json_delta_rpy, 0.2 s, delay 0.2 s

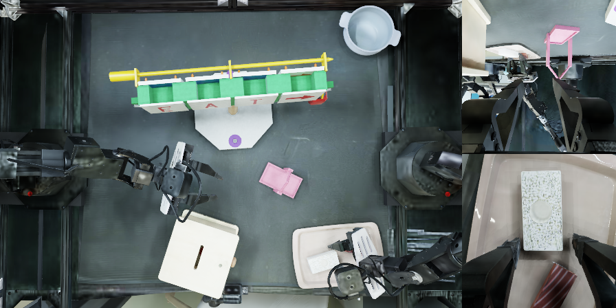R -224 -259 22, -14 50 -85, 95 30 2, 50. L -40 36 125, -24 -87 -43, 97 -26 -2, 34. Camera 4 -9 862, 4 1 -100, 0 -100 -1

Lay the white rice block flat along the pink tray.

{"right": {"position": {"x": -0.1, "y": 0.0, "z": -0.4}}, "left": {"position": {"x": 0.8, "y": -0.5, "z": 0.7}}}
